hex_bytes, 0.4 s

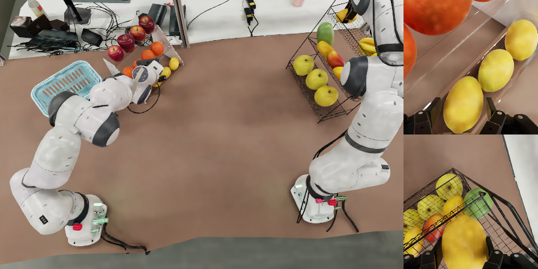R 644 762 915, 10 99 13, 28 -15 95, 58. L -288 1116 831, -2 84 54, 100 -3 8, 70. Camera 1158, -2 92 40, 100 2 0

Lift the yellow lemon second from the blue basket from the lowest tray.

800800800800800800CB97FB7FE7FE800800800393
